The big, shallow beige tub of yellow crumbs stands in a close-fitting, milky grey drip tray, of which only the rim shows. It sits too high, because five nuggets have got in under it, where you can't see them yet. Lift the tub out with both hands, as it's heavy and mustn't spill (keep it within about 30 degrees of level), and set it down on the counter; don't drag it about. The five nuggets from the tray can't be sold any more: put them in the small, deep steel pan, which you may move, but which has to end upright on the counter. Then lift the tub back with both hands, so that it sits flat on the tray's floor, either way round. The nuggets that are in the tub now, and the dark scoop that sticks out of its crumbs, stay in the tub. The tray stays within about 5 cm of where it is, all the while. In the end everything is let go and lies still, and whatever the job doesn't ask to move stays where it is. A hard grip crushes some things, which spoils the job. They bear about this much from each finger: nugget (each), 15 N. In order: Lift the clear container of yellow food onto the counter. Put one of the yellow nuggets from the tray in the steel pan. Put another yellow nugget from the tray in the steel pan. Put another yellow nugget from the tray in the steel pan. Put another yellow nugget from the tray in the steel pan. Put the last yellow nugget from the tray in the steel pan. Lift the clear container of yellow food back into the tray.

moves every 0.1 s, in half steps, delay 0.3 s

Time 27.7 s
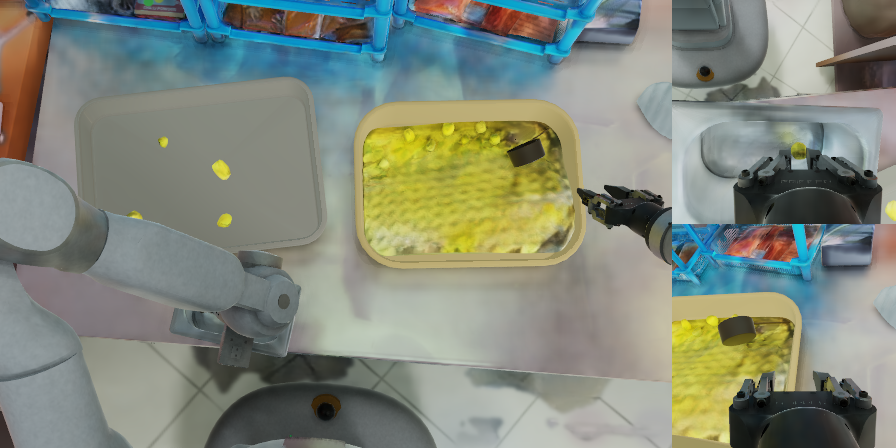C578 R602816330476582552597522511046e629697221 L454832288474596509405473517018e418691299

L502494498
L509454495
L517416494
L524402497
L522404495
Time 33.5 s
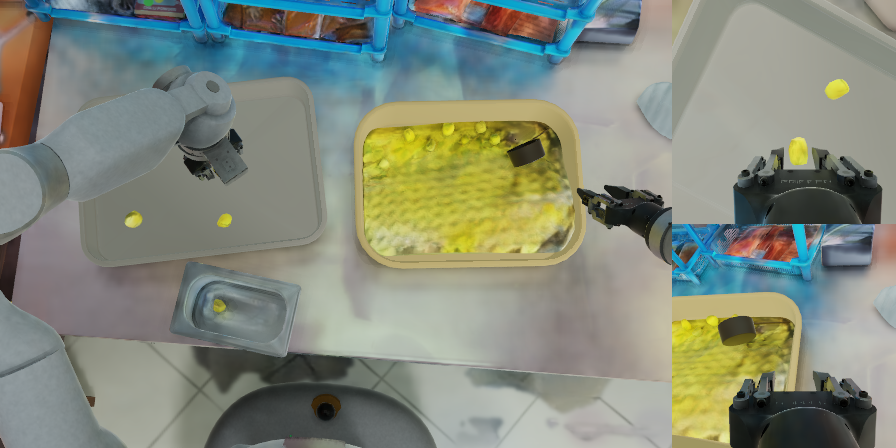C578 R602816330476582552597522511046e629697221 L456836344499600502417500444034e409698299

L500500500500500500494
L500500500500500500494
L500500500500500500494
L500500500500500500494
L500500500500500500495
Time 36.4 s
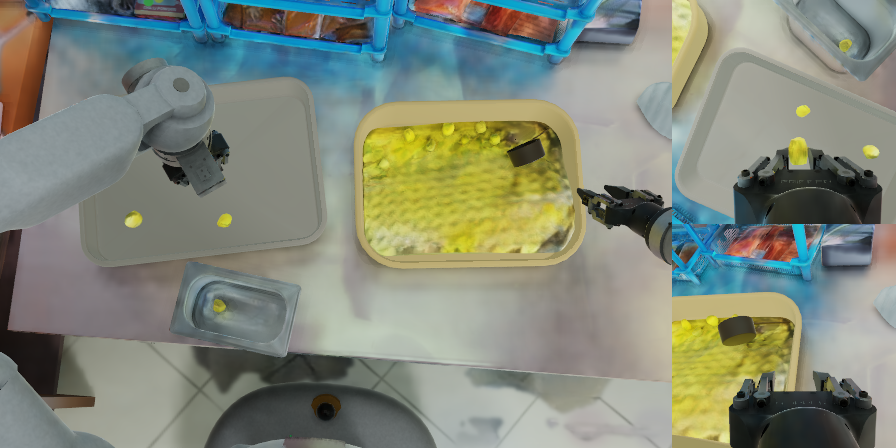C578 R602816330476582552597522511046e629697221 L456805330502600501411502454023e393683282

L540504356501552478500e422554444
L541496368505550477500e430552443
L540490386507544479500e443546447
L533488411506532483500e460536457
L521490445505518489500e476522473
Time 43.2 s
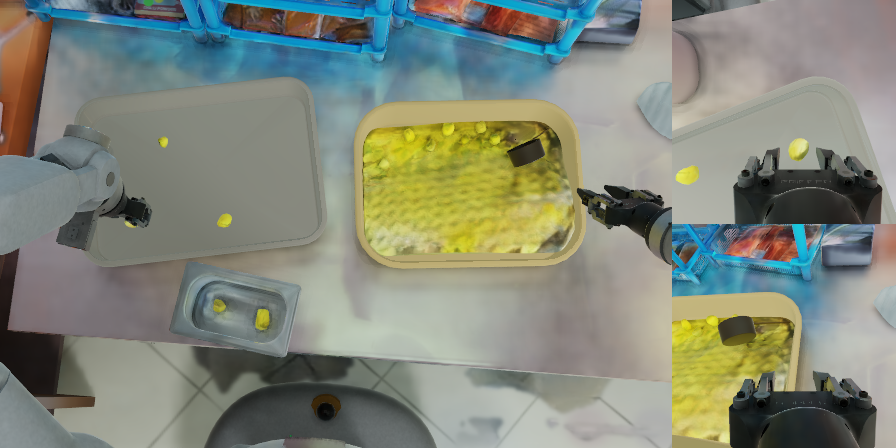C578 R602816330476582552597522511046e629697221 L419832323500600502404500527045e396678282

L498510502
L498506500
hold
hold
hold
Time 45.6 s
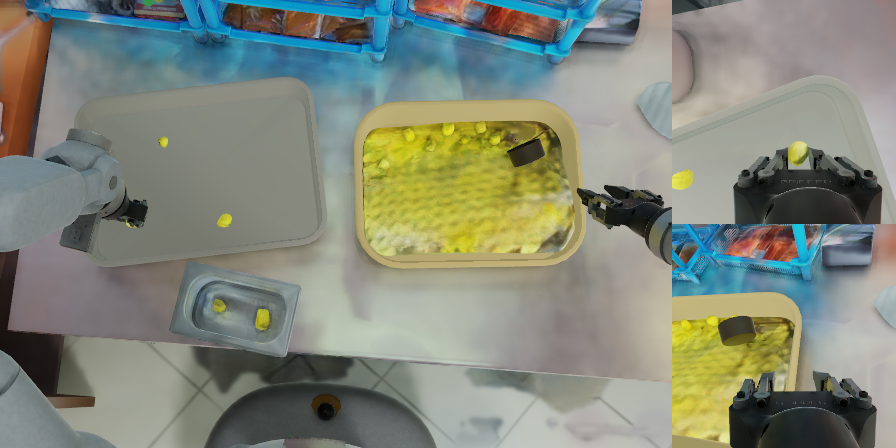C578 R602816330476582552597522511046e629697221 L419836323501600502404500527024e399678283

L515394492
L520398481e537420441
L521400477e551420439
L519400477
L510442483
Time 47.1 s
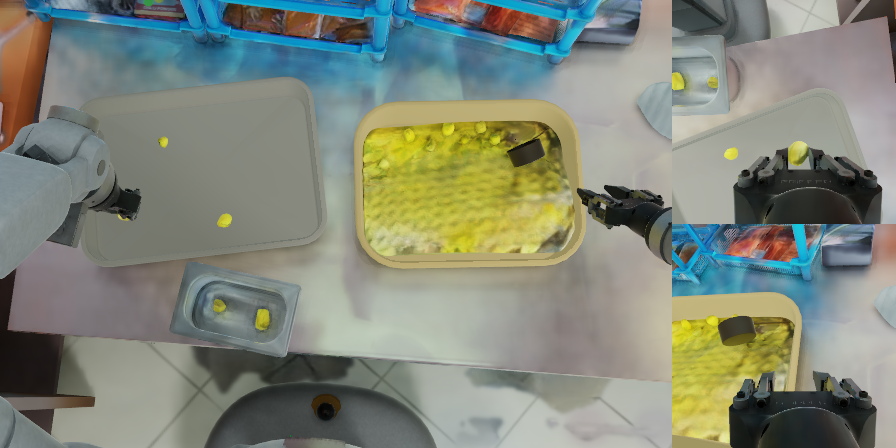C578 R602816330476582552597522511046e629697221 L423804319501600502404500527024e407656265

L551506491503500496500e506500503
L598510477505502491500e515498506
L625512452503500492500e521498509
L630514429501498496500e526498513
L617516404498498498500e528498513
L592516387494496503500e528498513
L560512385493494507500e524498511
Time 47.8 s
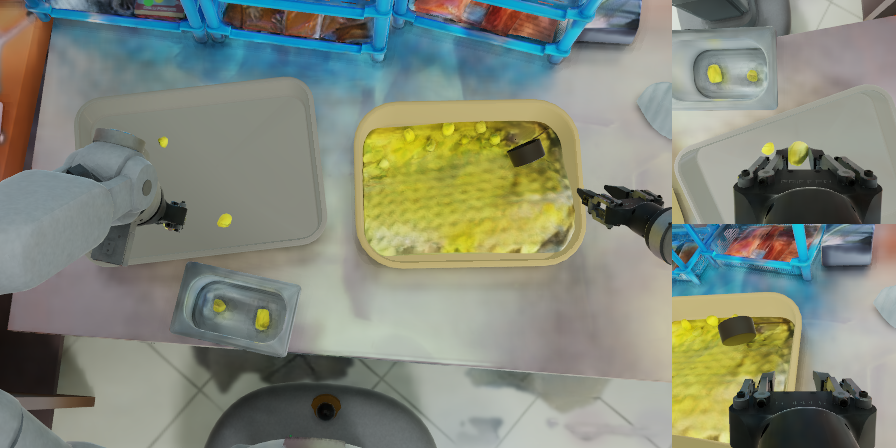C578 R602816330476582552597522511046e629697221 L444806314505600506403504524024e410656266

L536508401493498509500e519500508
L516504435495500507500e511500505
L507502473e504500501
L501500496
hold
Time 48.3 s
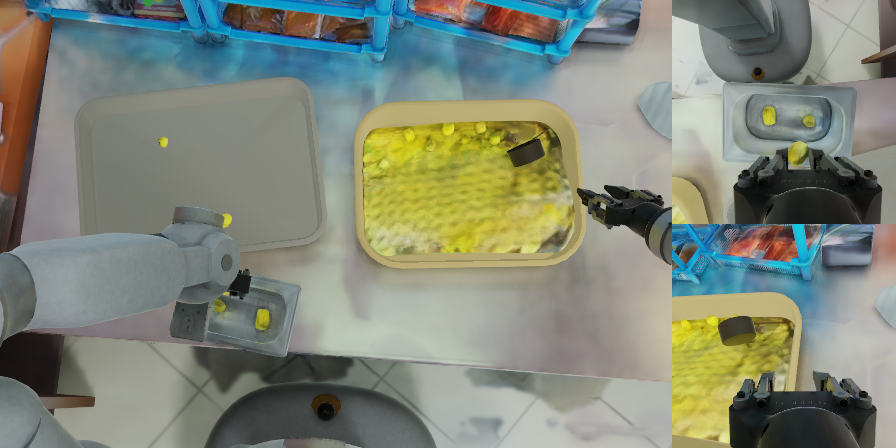C578 R602816330476582552597522511046e629697221 L461808290501600502402501519024e416655269

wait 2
L500512502e500510512
L501542504e500534546
L503576506e500566579
L504594501e498588591
L503590496e498588581
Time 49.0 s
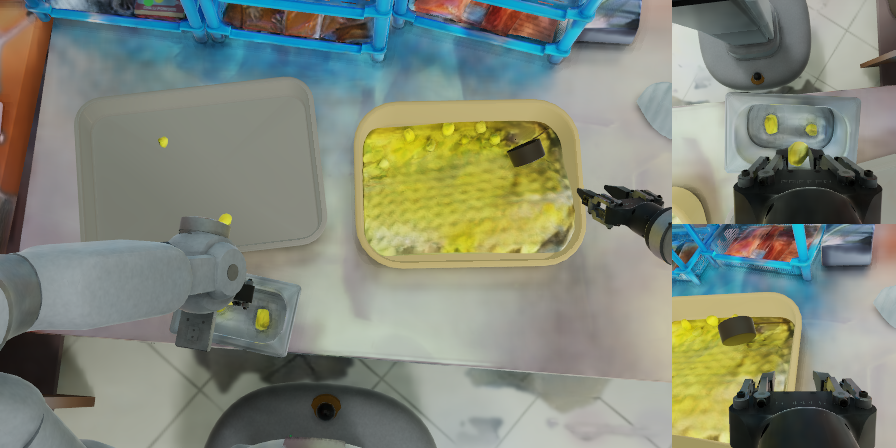C578 R602816330476582552597522511046e629697221 L462811288500600502402500519024e417658272

L503562494e499562553
L504526499e499528520
L503504506
L501500508
L501500506
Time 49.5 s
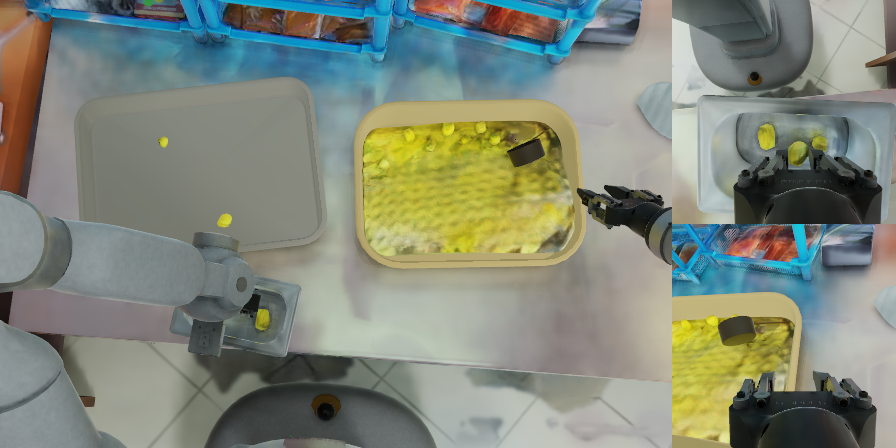C578 R602816330476582552597522511046e629697221 L462830287500600501402500519024e416674289

L501500506
L501500506
hold
hold
hold
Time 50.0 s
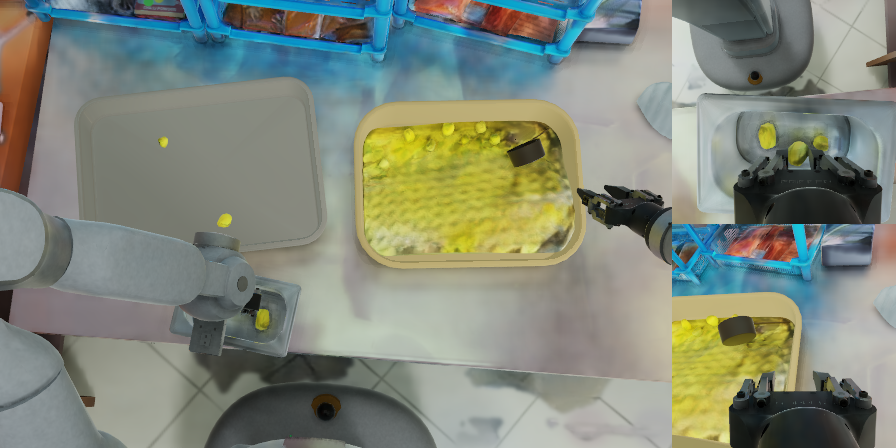C578 R602816330476582552597522511046e629697221 L462830287501600502402500519024e416675289

hold
L500498500500500500515
L500498500500500500515
L500494500500500500511
L500492498
L499458496
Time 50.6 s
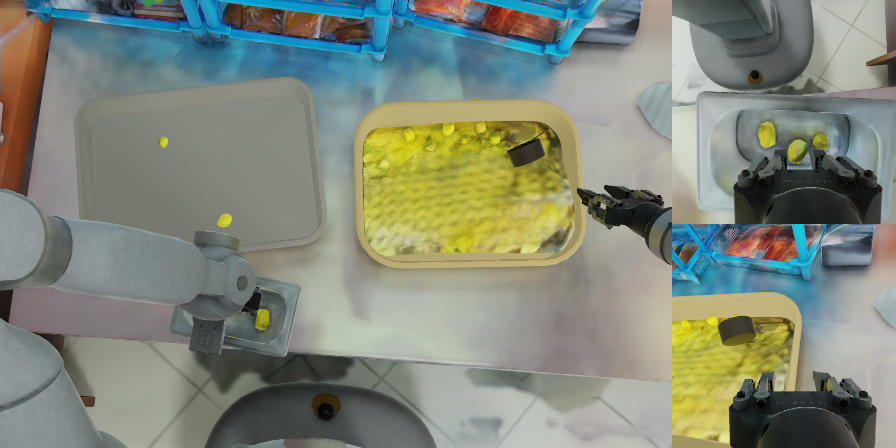C578 R602816330476582552597522511046e629697221 L462830288501600502402500519031e416674289

L499426494
L504412498
L501414496
L501414496
L500412498
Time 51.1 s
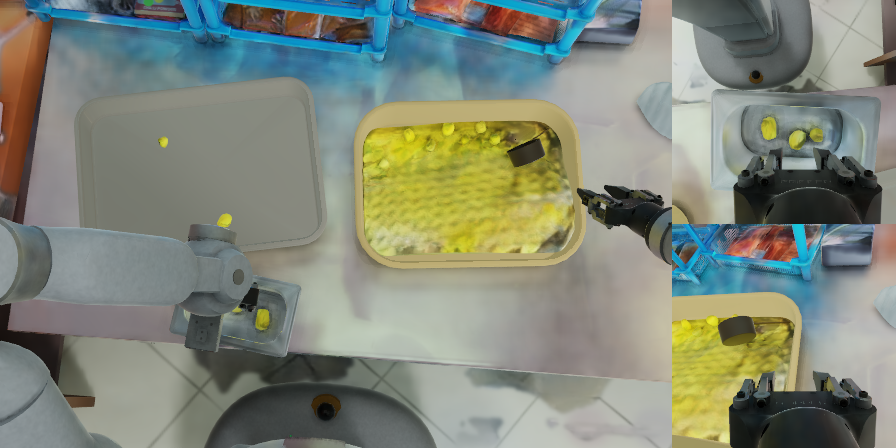C578 R602816330476582552597522511046e629697221 L462819288500600502402500518038e412668282

L500448498
L502486498
L499502492
L499502494
L499502494
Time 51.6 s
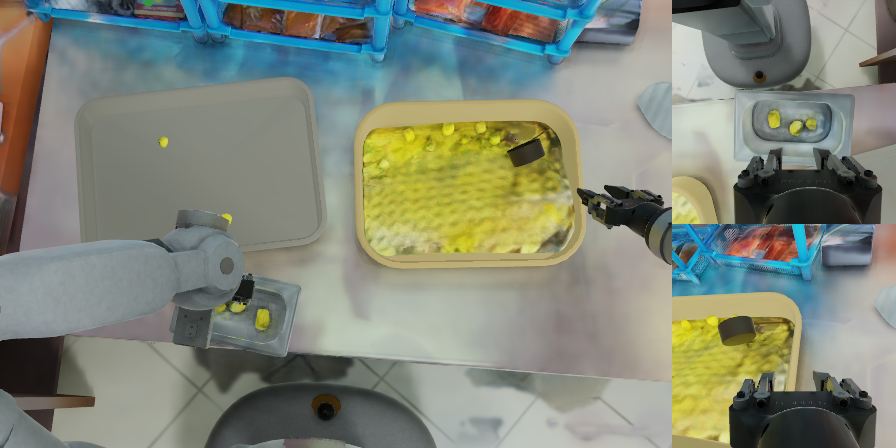C578 R602816330476582552597522511046e629697221 L462802288501600503402500519038e406658267

L499500494
L499500496
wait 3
L502508518e505504509
L506530564501502496500e519518538
L503560619503504494500e533538568
L485586647502504498500e546556587
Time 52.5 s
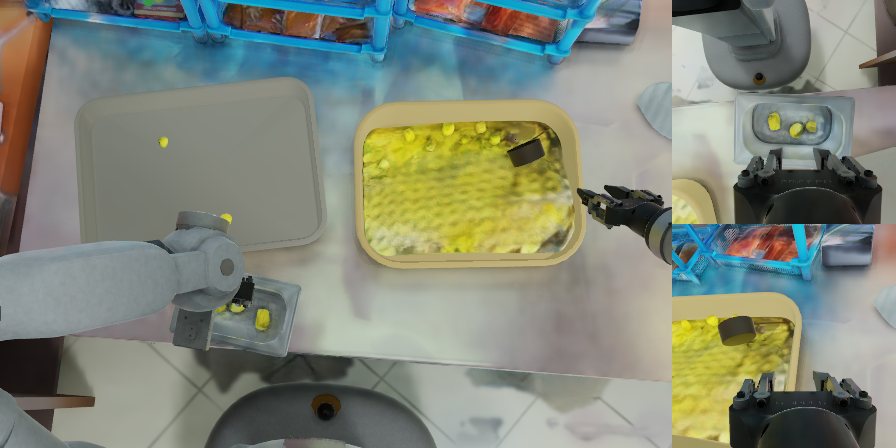C578 R602816330476582552597522511046e629697221 L462802288500600502402500519038e407659268

L466598646500504502500e548566589
L457588622501506504500e542564573
L464560581501504504500e526544545
L483524539e511520519
L496504513
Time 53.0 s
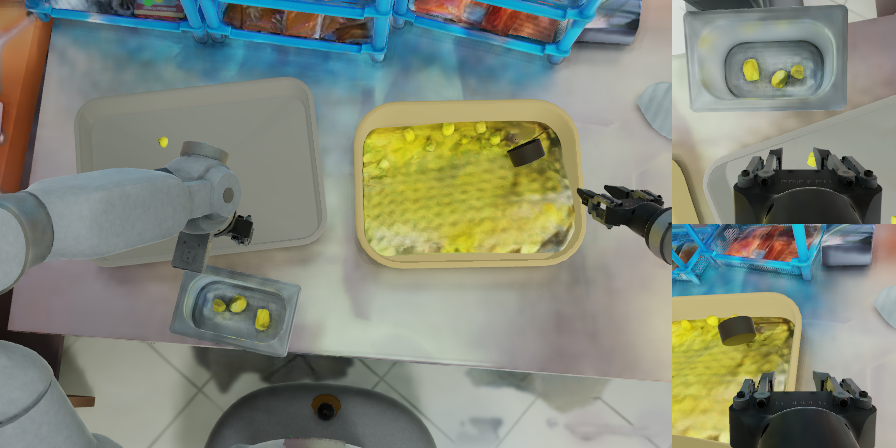C578 R602816330476582552597522511046e629697221 L460821315502600501403502526038e415669284

L499500504
L499500504
L499500504
hold
hold
hold
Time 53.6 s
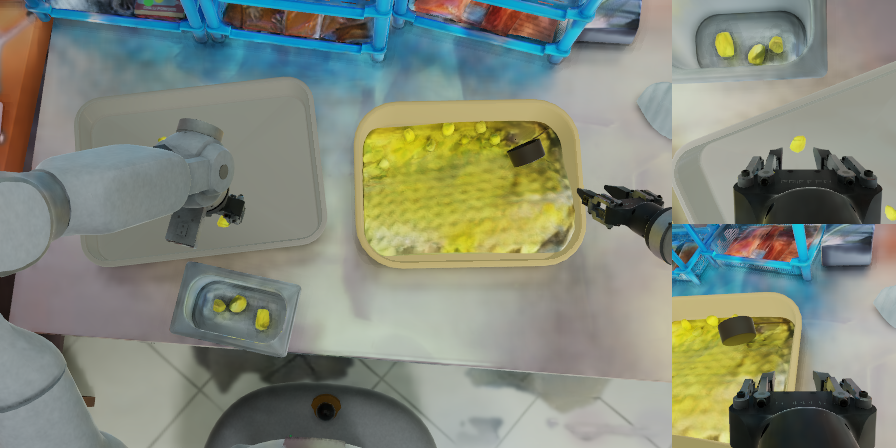C578 R602816330476582552597522511046e629697221 L456826322501600502404501527038e418674289

L498516500
L498528500
L498530500
L501524504
L501518504
L500516502
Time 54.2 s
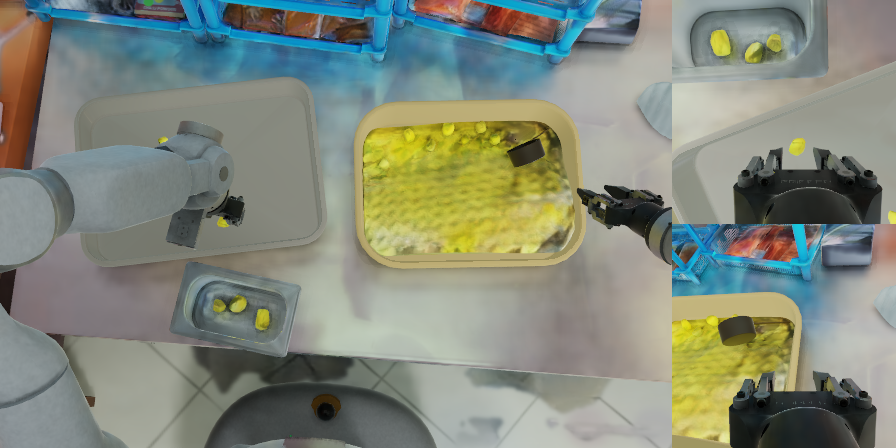C578 R602816330476582552597522511046e629697221 L456829322501600501404501527038e418676291

L500514502
L498514502e489518507
L499514504e487518508
L502510502
L504504503
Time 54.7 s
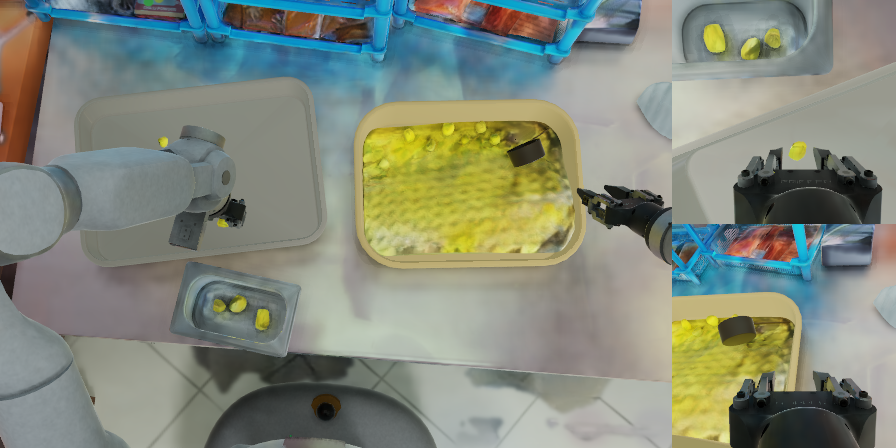C578 R602816330476582552597522511046e629697221 L456834322501600501404501527038e419680293

hold
hold
hold
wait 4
L500500500500500500495
L500500500500500500495
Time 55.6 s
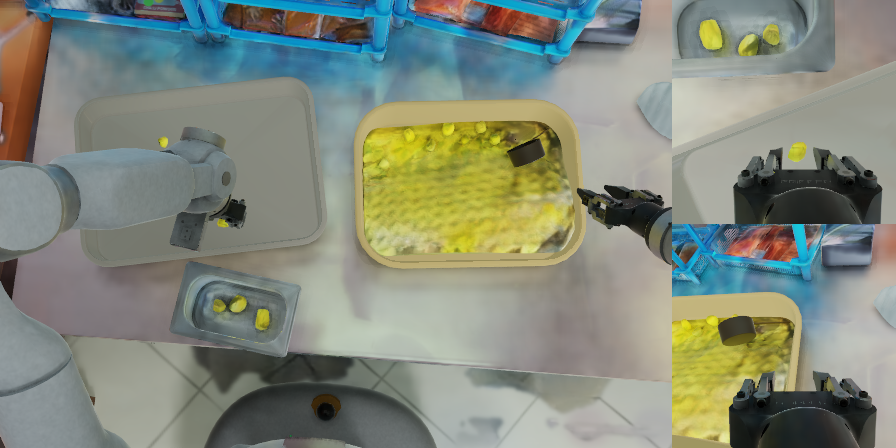C578 R602816330476582552597522511046e629697221 L456836323501600502404501527038e418682294

L500500500500500500494
L500500500500500500494
L500500500500500500494
L500500500500500500494
L500500500500500500494
L500500500500500500494
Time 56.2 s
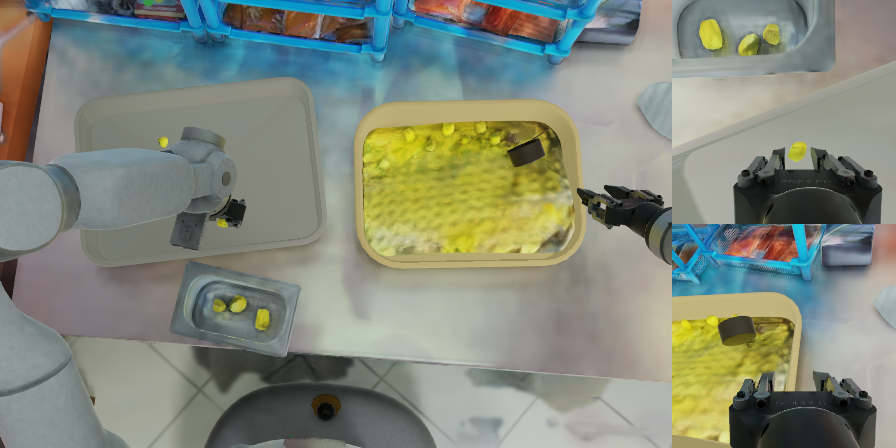C578 R602816330476582552597522511046e629697221 L456836323501600502404501527030e418682294

L500500500500500500494
L500500500500500500494
L500500500500500500494
L500500500500500500495
L500500500500500500495
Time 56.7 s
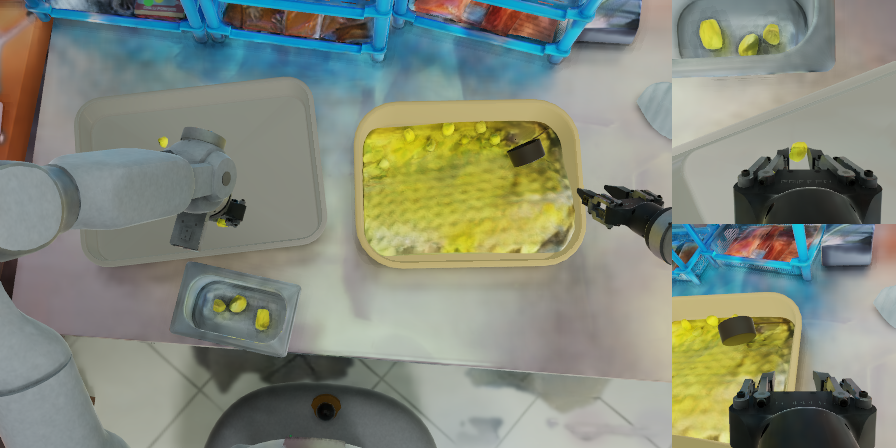C578 R602816330476582552597522511046e629697221 L456836323501600502404501527022e418682294

L500462500500500500507
L500424500
L500406500
L501410494
L501412492
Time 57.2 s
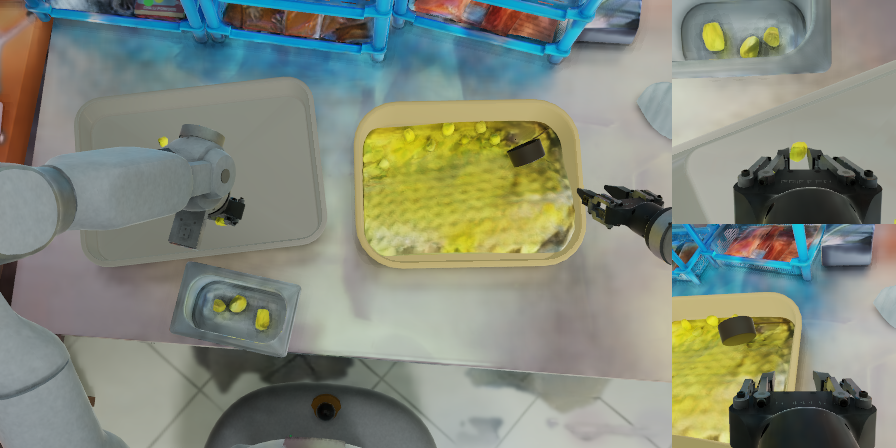C578 R602816330476582552597522511046e629697221 L456831323501600502404500527021e417679292

L501410494
L501448494
L501486496
L499502490
L499502494
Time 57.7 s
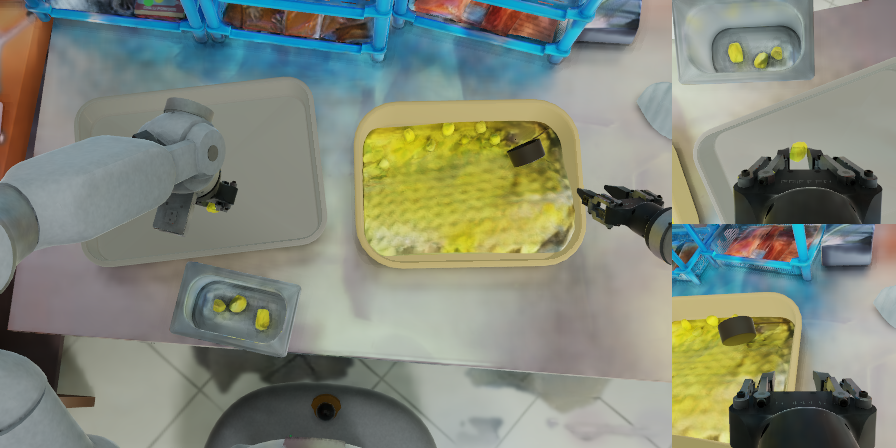C578 R602816330476582552597522511046e629697221 L456808323501600502404500527021e414665280

L499502494
L497502494
L498500496
hold
hold
hold
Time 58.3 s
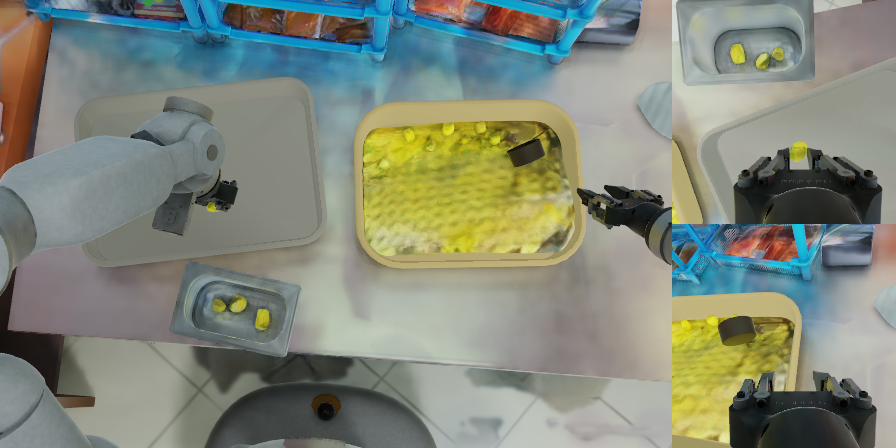C578 R602816330476582552597522511046e629697221 L456808323501600502404501527021e413664279

L510500485e501496496
L535504441501498496500e498490488
L556506384501496494500e495482478
L551506336499494496500e492480473
L525504321496494502500e490480471
L499502335495494507500e493484475
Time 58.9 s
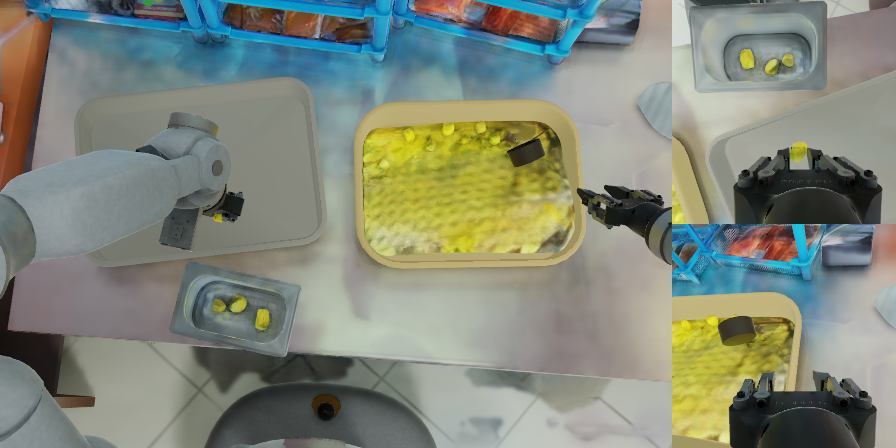C578 R602816330476582552597522511046e629697221 L460808316503600503403502524021e413663277

L490500390499498506500e494488483
L494500450e497496492
L500500488
hold
hold
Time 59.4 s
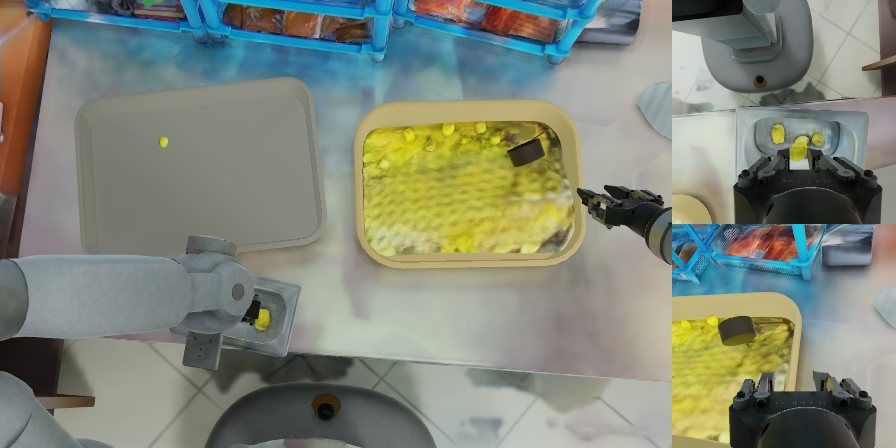C578 R602816330476582552597522511046e629697221 L464809282500600502402500519021e411659272

hold
L501510504e500510512
L499542506e508532543
L499578506e518560574
L500598502e523580588
L499592494e520580578
L501564494e514556549
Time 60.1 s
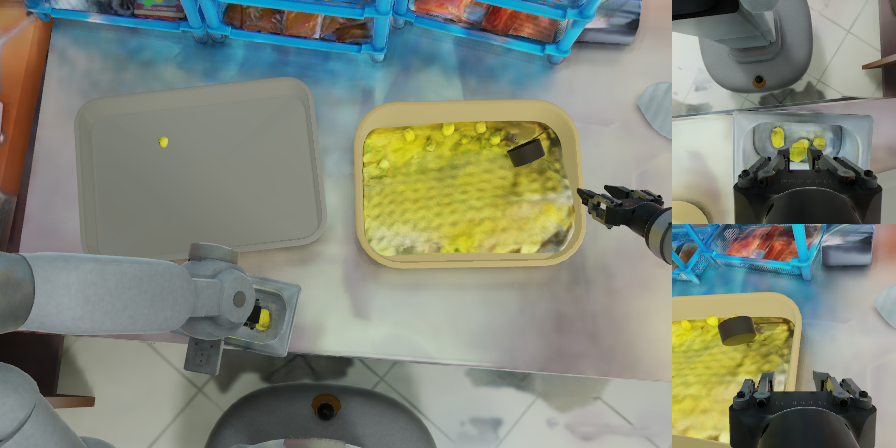C578 R602816330476582552597522511046e629697221 L464814282500600503402500519021e412663277

L502528498e507524519
L501506504
L501500506
L501500506
L501500504
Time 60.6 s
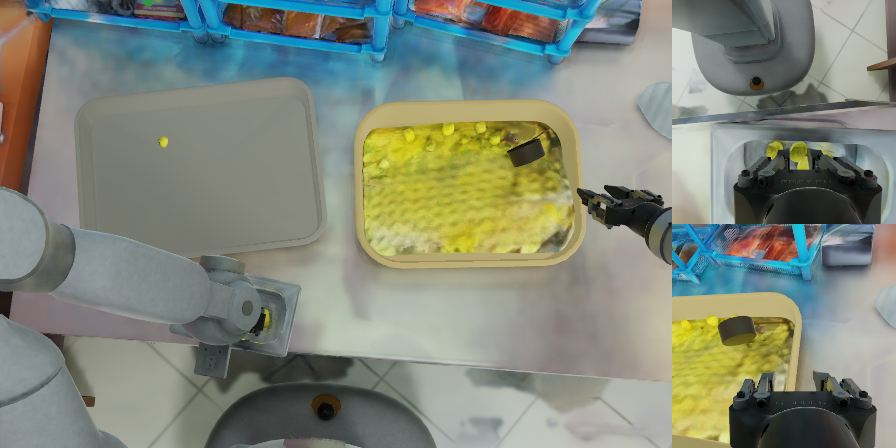C578 R602816330476582552597522511046e629697221 L464830280500600502402500519021e416677291

L501500504
L501500504
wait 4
L500500500500500500516
L500498500500500500516
L500496500500500500512
L500494500
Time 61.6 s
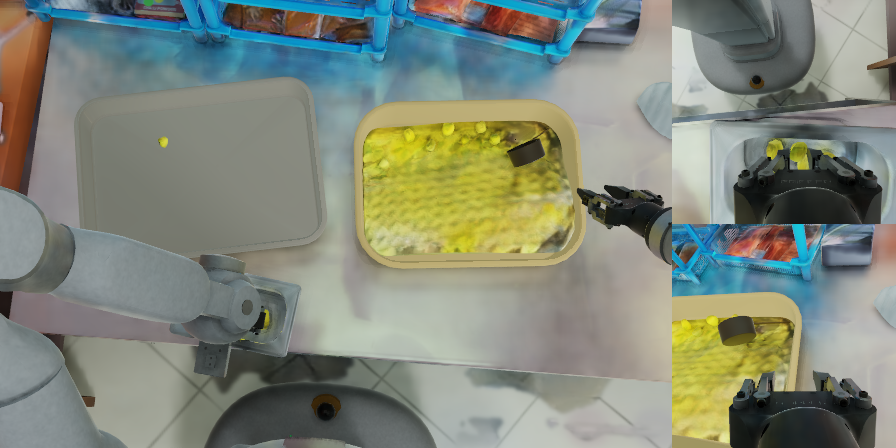C578 R602816330476582552597522511046e629697221 L464830281500600502402500519023e416677290

L500450498
L499406496
L504388498
L501388496
L501436496
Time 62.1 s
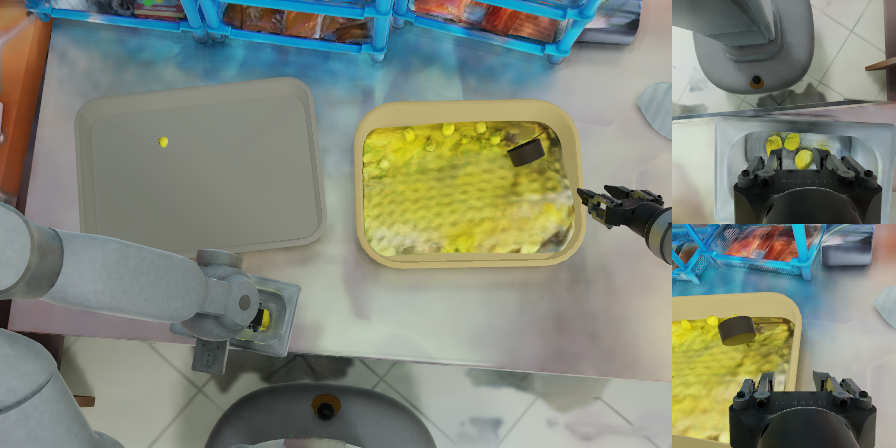C578 R602816330476582552597522511046e629697221 L463823282500600502402499518036e413673286

L502482498
L499500492
L499500494
L499500494
L499500494
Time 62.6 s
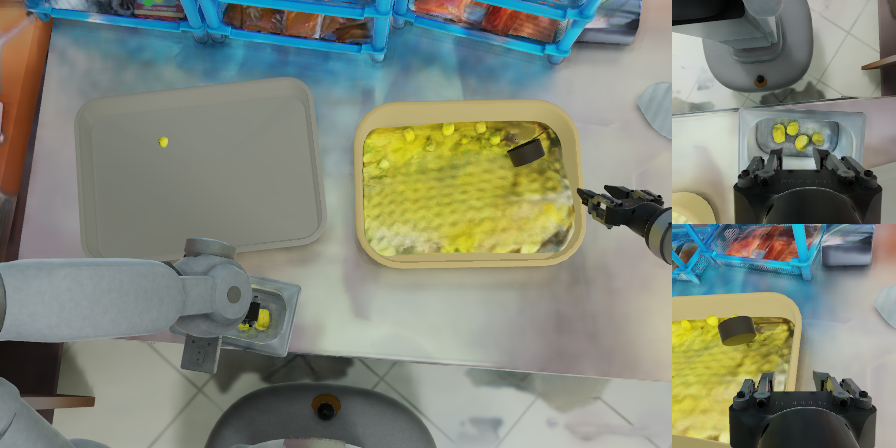C578 R602816330476582552597522511046e629697221 L464806282501600503402500519036e405662271

L499500494
hold
hold
hold
hold
L503502508500500498500e498502500
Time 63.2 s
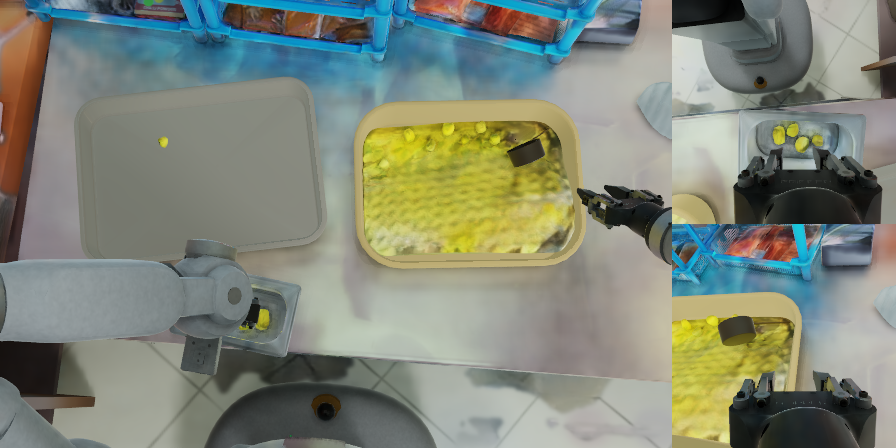C578 R602816330476582552597522511046e629697221 L464806281500600503402500519036e405662271

L512504527503502494500e501504504
L524508559509502489500e503506510
L531510587510504487500e508510517
L536512610514508484500e515512522
L535514629518510484500e517514526
L526516636518514486500e518516530
L516518641516518486500e520520532
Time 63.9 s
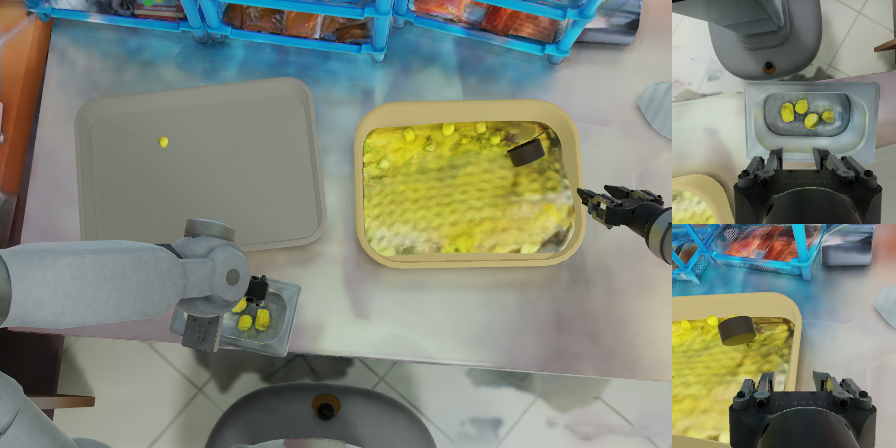C578 R602816330476582552597522511046e629697221 L470808293509599508403507524036e406663274

L502518643517520490500e522522531
L486522639515524494500e522524533
L470526625512528498500e522526533
L448528614509528505500e522526533
L432530598505530509500e524526531
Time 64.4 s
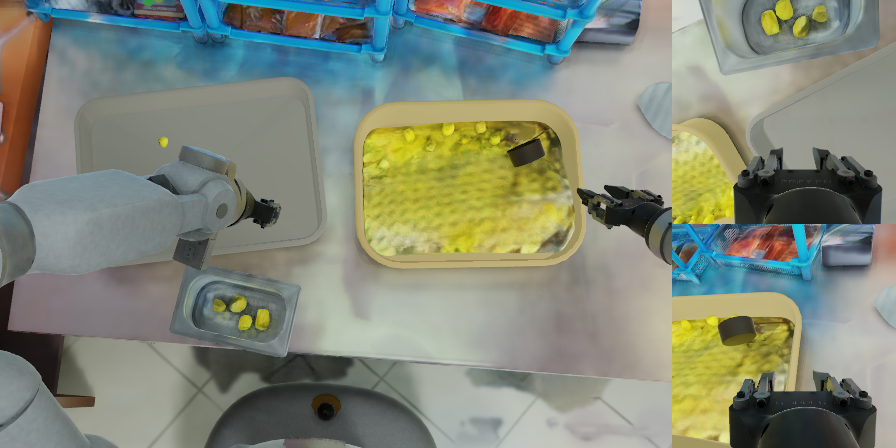C578 R602816330476582552597522511046e629697221 L475813326524595519411514544036e411668281

L418532583502530514500e524528529
L406532569498528516500e522530529
L400528555494526519500e519528526
L395522544493522523500e519526524
L398516535493518521500e517524520
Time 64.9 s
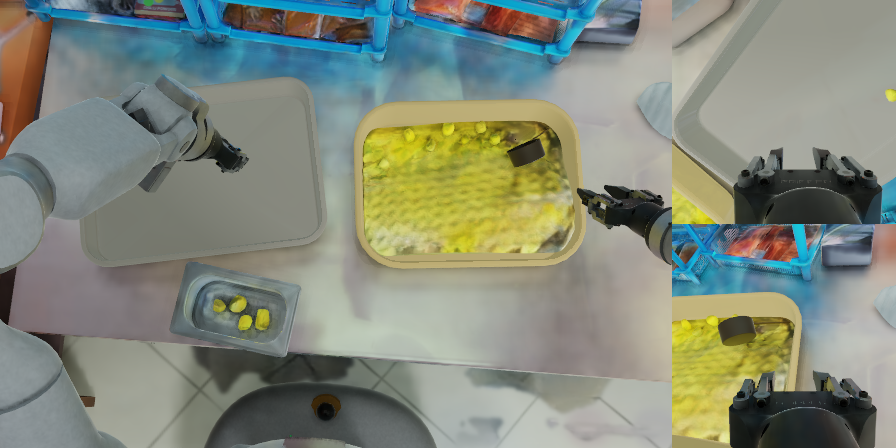C578 R602816330476582552597522511046e629697221 L460821349523596514428507569036e417674289

L407510528492514519500e514520516
L418506523492512519500e512518513
L442500516496508515500e509512509
L465498513499504508500e505506505
L482500504e502504502
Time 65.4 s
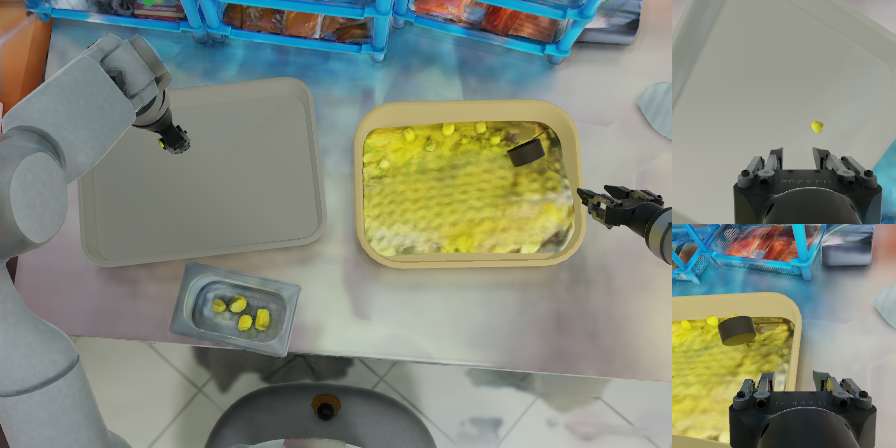C578 R602816330476582552597522511046e629697221 L436826356507600503441502581036e422680294

L494500503
L496500502
L496500502
L496500502
hold
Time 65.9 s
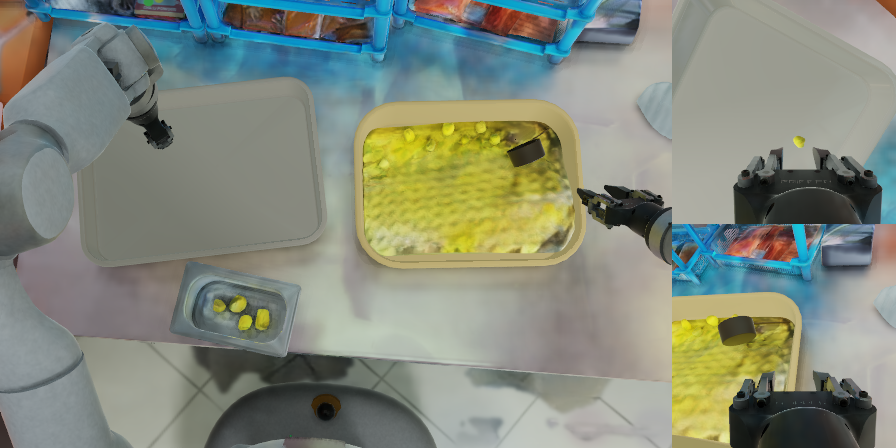C578 R602816330476582552597522511046e629697221 L430826357502600501444500583036e423682295

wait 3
L498516500
L498528500
L498530500
L501522504
L502516504
L502514502
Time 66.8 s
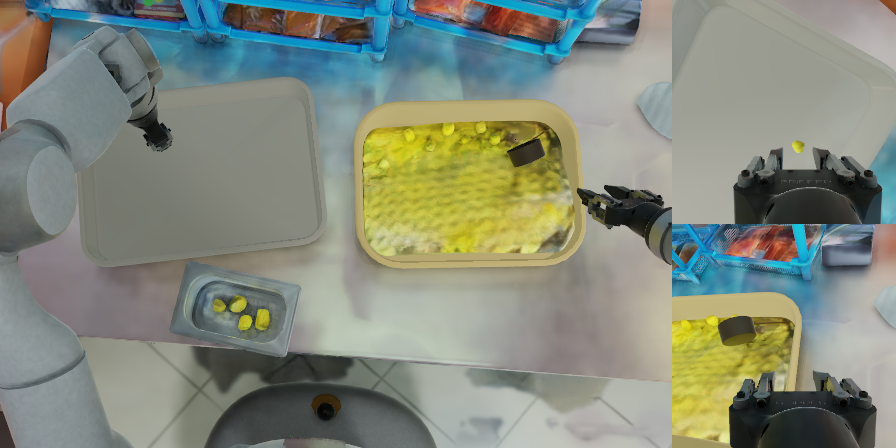C578 R602816330476582552597522511046e629697221 L429830357501600501444500583036e423684297

L502514504
L501514504e486516504
L501514504e486514504
L500510502
L502504502
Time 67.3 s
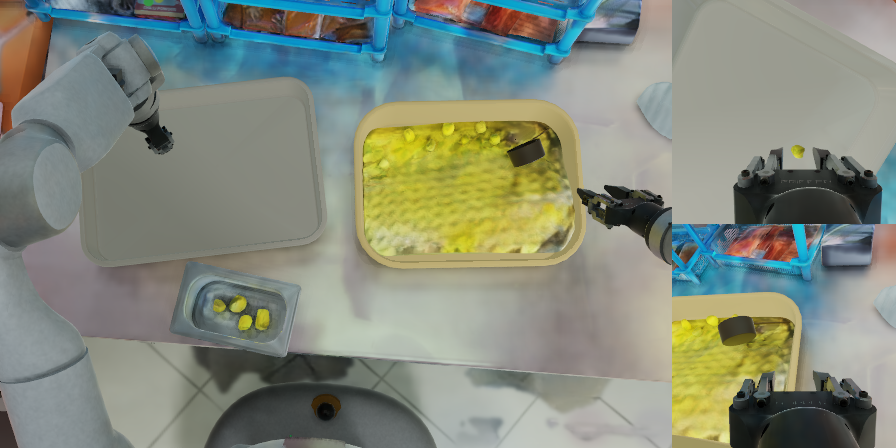C578 R602816330476582552597522511046e629697221 L428834357501600501444500583036e423687298

hold
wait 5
L500500500500500500495
L500500500500500500495
L500500500500500500494
L500500500500500500494
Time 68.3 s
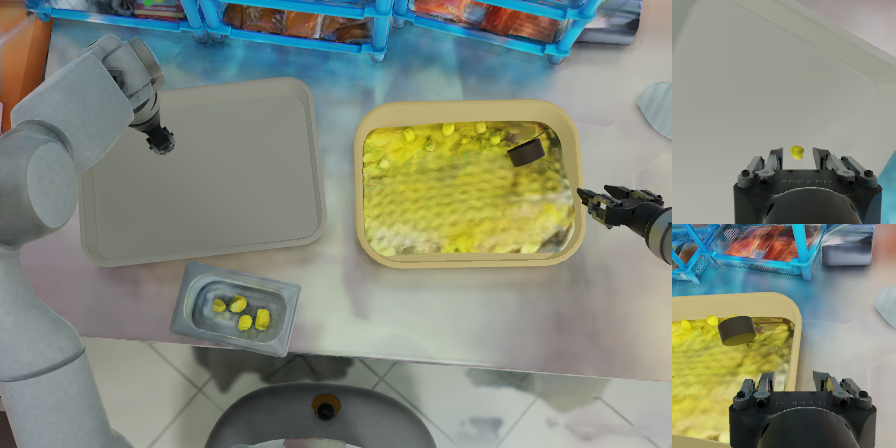C578 R602816330476582552597522511046e629697221 L429836358502600502444500583036e421689299

L500500500500500500494
L500500500500500500494
L500500500500500500494
L500500500500500500494
L500500500500500500494
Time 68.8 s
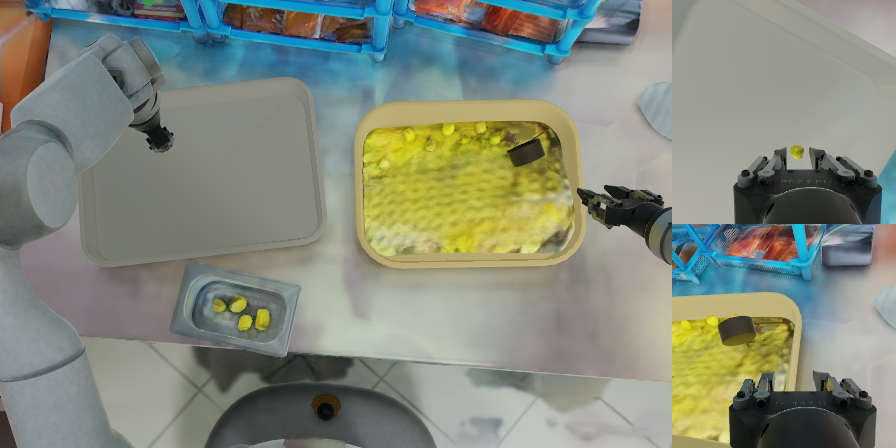C578 R602816330476582552597522511046e629697221 L429836358502600502444500583027e421689299

L500500500500500500494
L500500500500500500494
L500500500500500500494
L500500500500500500494
L500500498500500500495
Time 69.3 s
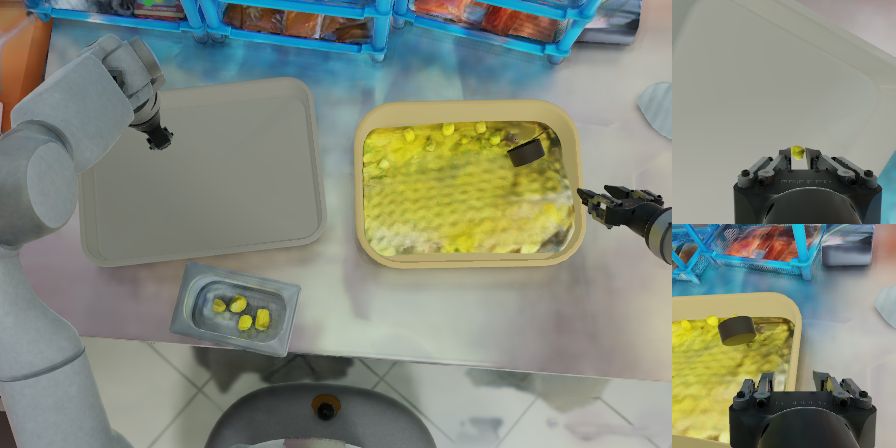C578 R602816330476582552597522511046e629697221 L429836358502600502444500583018e421689299

L500500498500500500495
L503454492498500500507
L506410485
L509390479
L513398458
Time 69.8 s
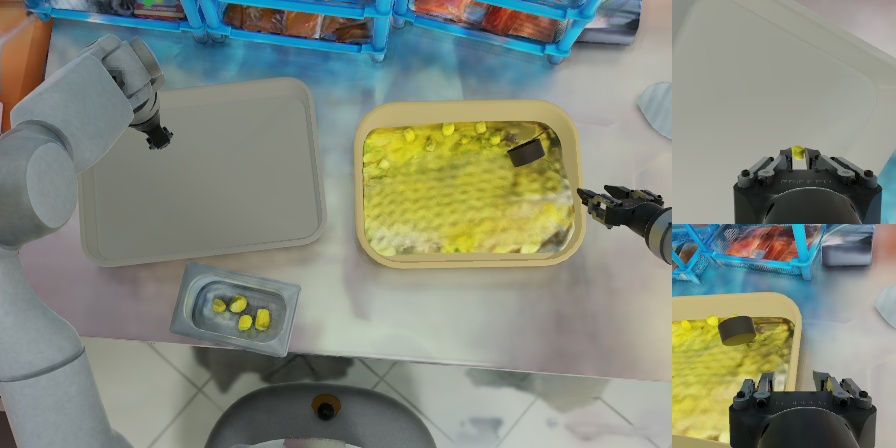C578 R602816330476582552597522511046e629697221 L429834357502600501444500583016e421687298

L510444464
L502486486
L497506490
L497502494
L498502496
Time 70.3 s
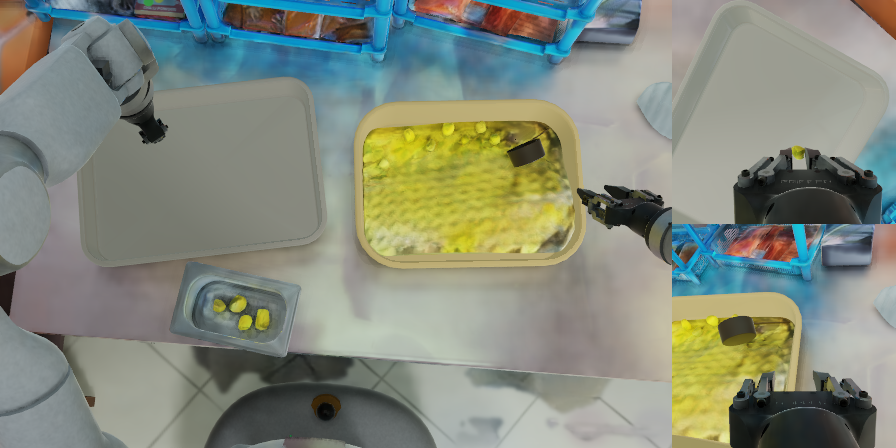C578 R602816330476582552597522511046e629697221 L431813353502600502444500583016e420672288

L498502496
L498500496
hold
hold
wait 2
L506500499502498498500e498498498
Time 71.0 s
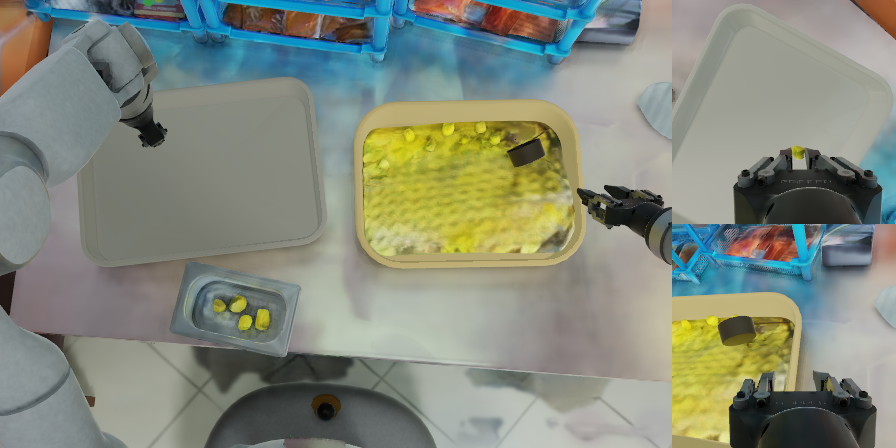C578 R602816330476582552597522511046e629697221 L431814352502600501444500583016e420672288

L522500495503496494500e497494494
L543500490505494489500e495492493
L564498484506492485500e494488489
L582496475508488481500e494484485
L588494466508484481500e493480481
L591492456506480481500e493478479
L590490446504478481500e493476475
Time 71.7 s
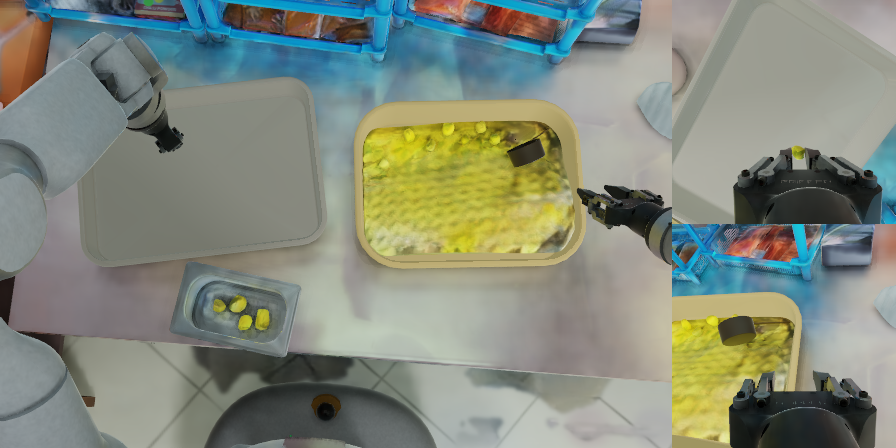C578 R602816330476582552597522511046e629697221 L441813350510599505439502579016e420670286

L578488435502474484500e490476473
L567488423500470488500e490474471
L553490410497470492500e490474469
L537494396494470497500e490476469
L518496389490470503500e490478469
